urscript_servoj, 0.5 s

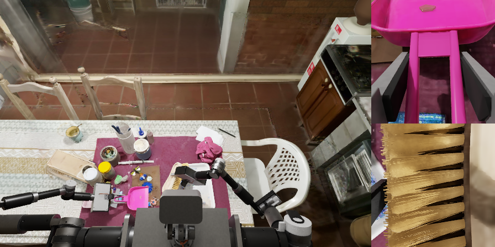R joints 130 -83 -131 -107 47 88 -105, 359 34 152, 23 62 -75, 16 74 66, 66. L joints -88 -5 148 -120 -147 25 126, 261 350 57, 10 -82 -56, -100 -8 -5, 32. Camera -85 -9 1349, 56 0 -83, 0 -100 0
servoj([2.2736, -1.4507, -2.2931, -1.8680, 0.8179, 1.5396, -1.8248]) # right
rq_move(50) # right
servoj([-1.5340, -0.0938, 2.5767, -2.1026, -2.5598, 0.4447, 2.1980]) # left
rq_move(156) # left

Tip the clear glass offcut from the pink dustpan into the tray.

servoj([2.2747, -1.4221, -2.2544, -1.9054, 0.8394, 1.6338, -1.7675]) # right
rq_move(86) # right
servoj([-1.6192, -0.1654, 2.6205, -2.1148, -2.3630, 0.4374, 1.9986]) # left
rq_move(187) # left
